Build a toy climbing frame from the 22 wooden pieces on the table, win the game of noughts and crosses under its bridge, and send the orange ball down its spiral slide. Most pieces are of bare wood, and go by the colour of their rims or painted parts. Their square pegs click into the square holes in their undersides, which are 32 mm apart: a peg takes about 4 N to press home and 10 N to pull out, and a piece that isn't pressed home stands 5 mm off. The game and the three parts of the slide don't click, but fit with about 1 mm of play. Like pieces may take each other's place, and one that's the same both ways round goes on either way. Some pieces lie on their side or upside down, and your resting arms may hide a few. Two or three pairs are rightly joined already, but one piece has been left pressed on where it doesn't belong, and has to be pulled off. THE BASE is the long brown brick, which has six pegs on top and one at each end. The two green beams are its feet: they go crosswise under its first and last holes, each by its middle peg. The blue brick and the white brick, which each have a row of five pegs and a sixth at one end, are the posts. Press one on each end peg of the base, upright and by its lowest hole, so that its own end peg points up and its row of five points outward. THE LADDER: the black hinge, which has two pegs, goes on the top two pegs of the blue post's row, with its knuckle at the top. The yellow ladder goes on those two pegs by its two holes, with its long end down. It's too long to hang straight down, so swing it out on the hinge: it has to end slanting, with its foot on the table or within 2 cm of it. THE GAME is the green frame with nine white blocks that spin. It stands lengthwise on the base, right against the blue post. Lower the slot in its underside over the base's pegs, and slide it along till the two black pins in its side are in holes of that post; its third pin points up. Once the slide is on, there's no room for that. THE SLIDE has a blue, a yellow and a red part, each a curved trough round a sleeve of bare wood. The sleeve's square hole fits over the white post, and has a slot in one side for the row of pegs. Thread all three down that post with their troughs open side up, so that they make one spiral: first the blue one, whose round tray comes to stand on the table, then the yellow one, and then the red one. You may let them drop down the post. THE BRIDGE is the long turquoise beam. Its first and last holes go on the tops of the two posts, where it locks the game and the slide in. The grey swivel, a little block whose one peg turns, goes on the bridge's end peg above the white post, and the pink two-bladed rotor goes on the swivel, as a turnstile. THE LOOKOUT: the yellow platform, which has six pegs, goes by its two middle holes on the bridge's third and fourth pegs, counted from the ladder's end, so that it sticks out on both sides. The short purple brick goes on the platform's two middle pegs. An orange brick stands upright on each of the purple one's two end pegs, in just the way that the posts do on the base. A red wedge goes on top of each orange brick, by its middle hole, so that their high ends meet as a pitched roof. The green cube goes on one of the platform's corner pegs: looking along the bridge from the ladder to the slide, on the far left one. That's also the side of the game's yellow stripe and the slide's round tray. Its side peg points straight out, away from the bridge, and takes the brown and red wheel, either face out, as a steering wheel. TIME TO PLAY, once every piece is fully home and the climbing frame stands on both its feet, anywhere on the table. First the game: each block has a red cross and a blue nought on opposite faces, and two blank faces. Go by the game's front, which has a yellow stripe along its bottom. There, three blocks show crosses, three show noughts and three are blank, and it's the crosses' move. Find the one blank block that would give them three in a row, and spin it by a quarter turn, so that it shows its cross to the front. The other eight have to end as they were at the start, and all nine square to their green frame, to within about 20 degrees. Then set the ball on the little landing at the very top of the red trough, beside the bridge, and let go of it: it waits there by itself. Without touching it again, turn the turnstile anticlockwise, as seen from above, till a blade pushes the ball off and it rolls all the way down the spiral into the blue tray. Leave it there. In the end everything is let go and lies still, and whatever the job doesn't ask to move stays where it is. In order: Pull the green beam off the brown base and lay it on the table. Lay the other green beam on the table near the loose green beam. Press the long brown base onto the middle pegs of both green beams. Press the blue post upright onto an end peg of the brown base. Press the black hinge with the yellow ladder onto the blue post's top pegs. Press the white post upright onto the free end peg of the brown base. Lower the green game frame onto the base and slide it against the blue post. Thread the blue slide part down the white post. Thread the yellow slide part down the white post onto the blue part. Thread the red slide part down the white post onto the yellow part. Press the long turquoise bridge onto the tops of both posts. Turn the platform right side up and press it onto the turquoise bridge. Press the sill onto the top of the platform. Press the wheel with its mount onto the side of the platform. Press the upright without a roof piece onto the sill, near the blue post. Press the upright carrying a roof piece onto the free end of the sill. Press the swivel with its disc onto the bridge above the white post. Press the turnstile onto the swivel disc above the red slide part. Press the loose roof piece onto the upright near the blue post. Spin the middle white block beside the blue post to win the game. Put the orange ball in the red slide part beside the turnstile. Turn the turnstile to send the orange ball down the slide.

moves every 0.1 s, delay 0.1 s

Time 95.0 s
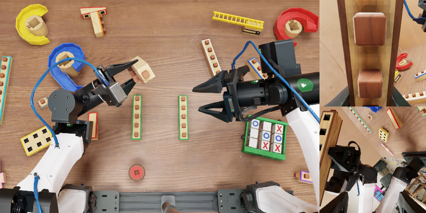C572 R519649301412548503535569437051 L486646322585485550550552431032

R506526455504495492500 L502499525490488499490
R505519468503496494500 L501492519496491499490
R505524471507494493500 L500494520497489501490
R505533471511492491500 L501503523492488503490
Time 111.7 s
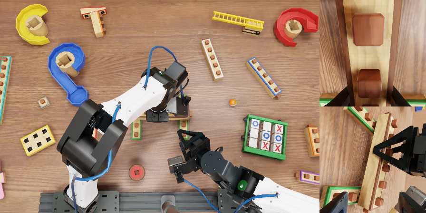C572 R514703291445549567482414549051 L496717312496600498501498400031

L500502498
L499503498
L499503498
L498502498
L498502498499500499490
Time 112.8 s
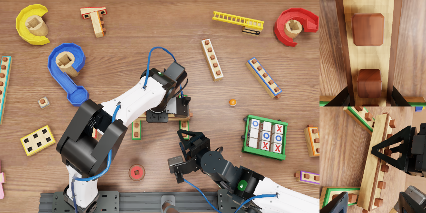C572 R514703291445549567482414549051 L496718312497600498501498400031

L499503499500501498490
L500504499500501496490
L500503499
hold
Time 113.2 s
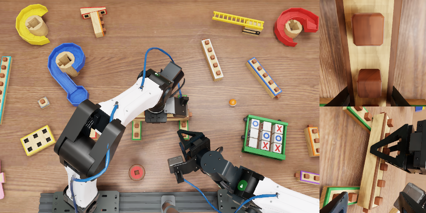C572 R514703291445549567482414549051 L496718312501600498502498400031

hold
hold
L494512495498501504490
L488522491496500507490
L482529486494500510490
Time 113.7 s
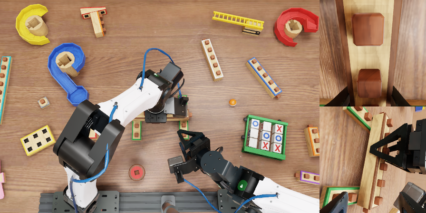C572 R514703291445549567482414549051 L496719312501600498502498400031

L477534482491500513490
L476535481491500514490
L475536481491500514490
L476534481491500514490
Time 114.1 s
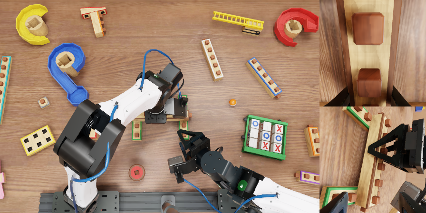C572 R514703291445549567482414549051 L496720311502600498502498400032

L476534481491500514490
L487520491495500508490
L497505501499500503490
L501497505502500501490
L504490510505500499490
L503492508504500500490
L501495505502500501490
L500497503501500501490
L500499501500500501490
hold
L501499502
L501499502
L501499502
L501499502
L501499502
L501499503
L501499503
L501499503
L501499503
L501499503
L501500502
hold
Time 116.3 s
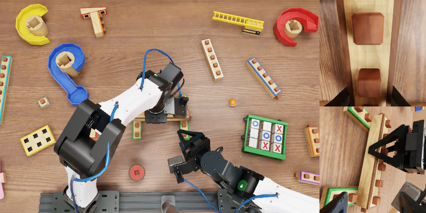C572 R514703291445549567482414549051 L496720312502600498502498400031

hold
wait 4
L500500500500500500523
L500500500500500500523
L500500500500500500519
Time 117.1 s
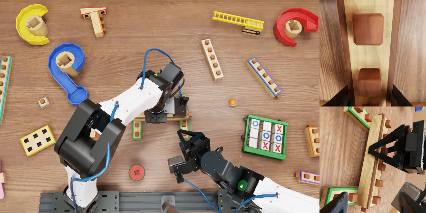C572 R514703291445549567482414549051 L496719312502600499502499400043

hold
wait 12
L500486501501500500500
L501471502501500499500
L503469506503500498500
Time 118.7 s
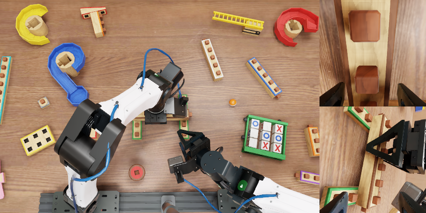C572 R514703291445549567482414549051 L495719311500600496502496400053

L500460515507495494500
L491455516507490494500
L486455517506488494500
R504494513496505502500 L481461516506485494500
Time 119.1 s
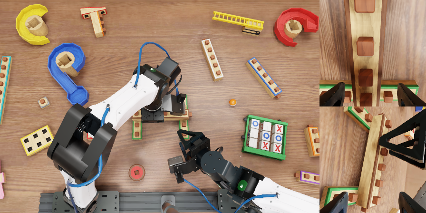C572 R514703291445549567482414549051 L492711311500600496506496400053

R507487526493509504500 L476468511505483494500
R506479533491511506500 L474473506503483495500
R505473535491511509500 L472474503503481495500
R510476535490511510500 L472475502503480495500
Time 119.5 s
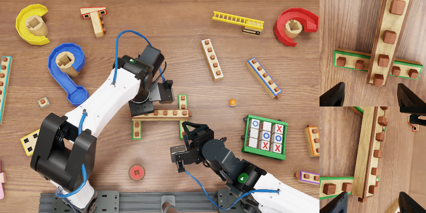C572 R518702298452554569488418556051 L483703315503600501522500402053

R510481529491509509500 L476477503503482495500
R513481527491509509500 L477477503503482495500
R517480527490510510500 L476479502503481495500
R515480525492509510500 L479481502503483495500
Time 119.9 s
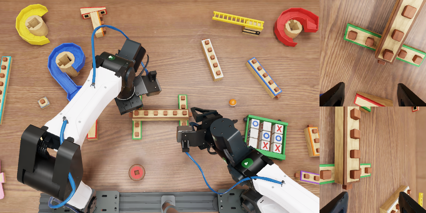C572 R525698307458559569501424565051 L474697316504600503539501408053

R516478525492509511500 L478481502504482495500
R520479525491510510500 L477481501504481495500
R517480523493509510500 L480483499503482496500
R519480524493509510500 L479483499503481496500
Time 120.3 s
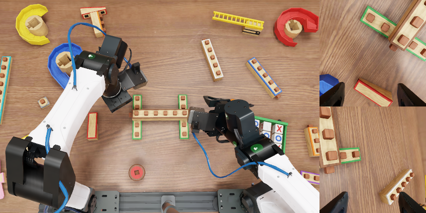C572 R532694314463563568514431571051 L467693318505600507553503415053

R524484525491511510500 L477483499504480496500
R520485523492509509500 L480485500504482496500
R521484523493509509500 L480485499504482496500
R525485523492510510500 L478485498504480496500
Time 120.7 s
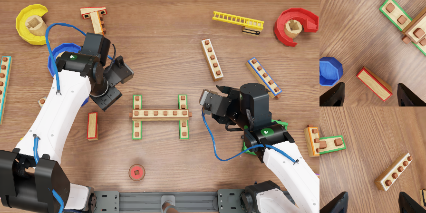C572 R540691321467567566528440575051 L459690318505599511568504427053

R523486521494510509500 L480487498503482496500
R524488522493510509500 L479486498504482497500
R528491522492511510500 L478487498504481497500
R526491522493510509500 L480487497504483497500
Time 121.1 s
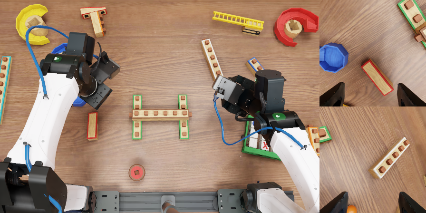C572 R550689328471572563542451576051 L451687318504599514581505442053

R527493520493510509500 L479487496504482497500
R530494521492511510500 L478487496504480498500
R528495520494510509500 L480489496504482498500
R529498520494510509500 L480488495504481498500
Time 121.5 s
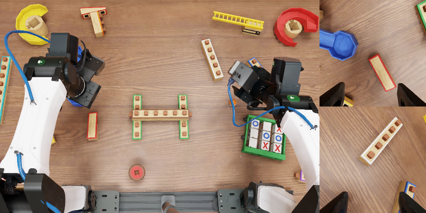C572 R561690333474577559555462574051 L444684318503598518591505458053

R531502520492511509500 L478488494504481498500
R530503520492510508500 L479488494504482499500
R531506518493511508500 L479489493504482499500
R533507518493511509500 L478489493504481499500
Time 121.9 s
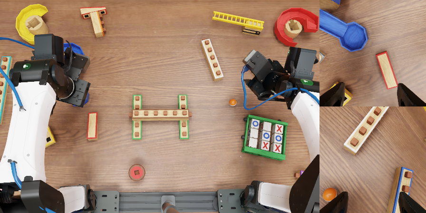C572 R571693339476581554566473570051 L438682317501598521597504474053

R534508516493511509500 L479489493504481498500
R535511515492511509500 L479489492504481498500
R535512514493511509500 L479488491504481498500
R534512513493511509500 L480489491504482499500
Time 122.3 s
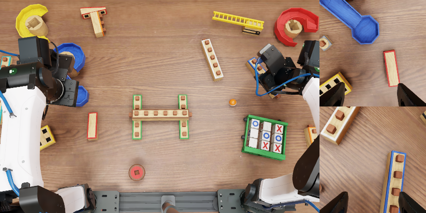C572 R582698342477584548576485563051 L431680315499597522600503492053

R531514509494510508500 L481488492505482499500
R527513508495508508500 L482489493505483499500
R523512506495507507500 L484489494505484499500
R519509505496506506500 L487491494504487499500
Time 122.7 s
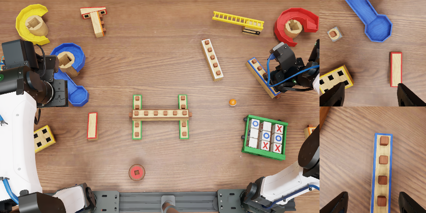C572 R592703344476587543583495556051 L425678313496597525600501509053

R510508506498503504500 L488491495504488499500
R504508507500502503500 L488491495504489500500
R501508507500501503500 L489491495504490500500
R500508507 L491490496504491500500
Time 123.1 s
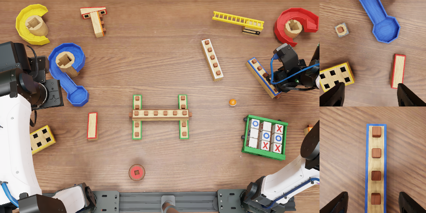C572 R595707345476588541584498554051 L422677312495596526598500520053

R499509506 L491491496504491500500
R499509506 L491491496504491500500
R498510505 L491490496505491500500
R497509503 L493491497504493500500
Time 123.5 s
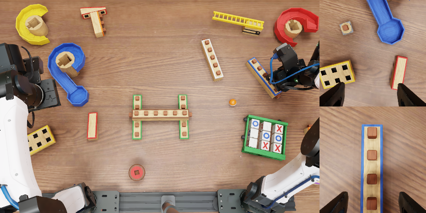C572 R595709346476587542585498553051 L420676311494596527596499527053

R496508502 L495492497504495501500
R496507501 L497493498503497501500
R496506501 L497493498503498501500
R496506500 L497494499503498501500
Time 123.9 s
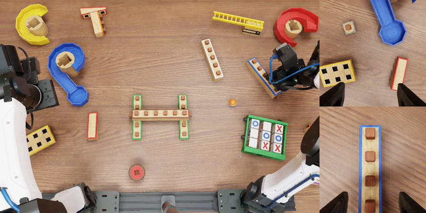C572 R595709347476587542585498552051 L419675311493596528596499530053

R496506501 L497494499503498501500
R497504501 L498495499502498501500
R497502501 L498497500
hold
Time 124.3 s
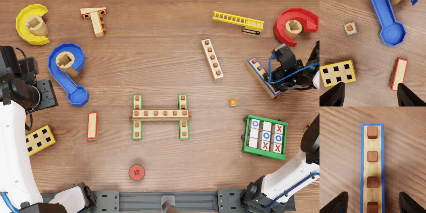C572 R595711347475587541585500552051 L419674311492595529595498531053

hold
hold
hold
hold
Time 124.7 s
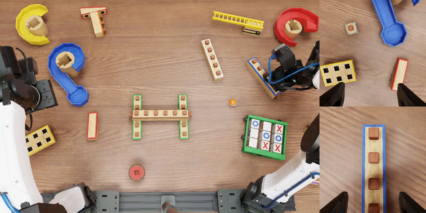C572 R594711347474587541585501553051 L418674310492595529595499531053

R497509506
R495517511
R494518508
R495517505
R497514505
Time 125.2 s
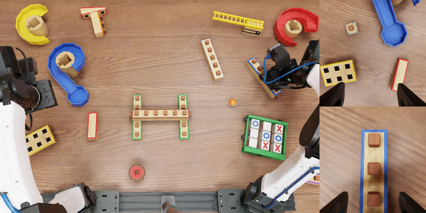C572 R592715350473587542585500553051 L418674310491595529595499532053

R497515504
R498512501
R500511500
R501510500
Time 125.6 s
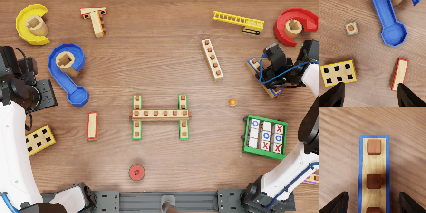C572 R591719352473586542585501553051 L418674310491595529595499532053

R500511501
R499511501
R500511501
R501510500
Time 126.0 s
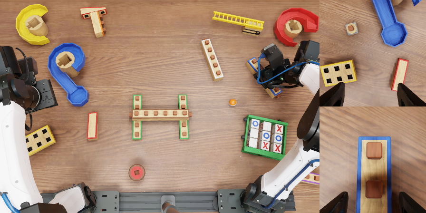C572 R590721353472586542585501553051 L418674310491595529595499532053

R502507499
R503504499
R503503498
R503503498
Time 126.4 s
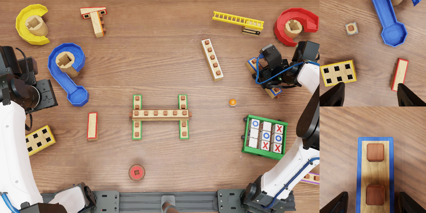C572 R589723354472586542585501553051 L418674310491595529595499532053

R503503499
R503503498499501497500
R503503498
R502502498
R501502497
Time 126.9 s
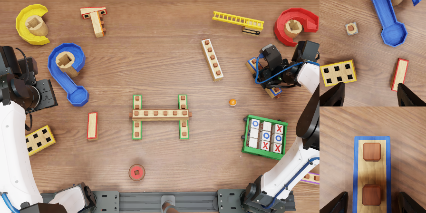C572 R590723354474587542585500553051 L418674310491595529595499532053

R500502498
R499502498
R499501498
R499501498
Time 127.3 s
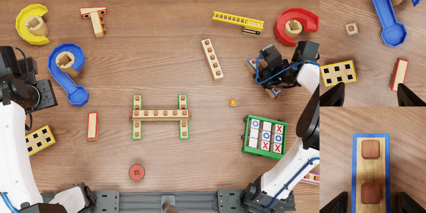C572 R590723354475587542585499552051 L418674311491595529595499532053

hold
hold
hold
hold
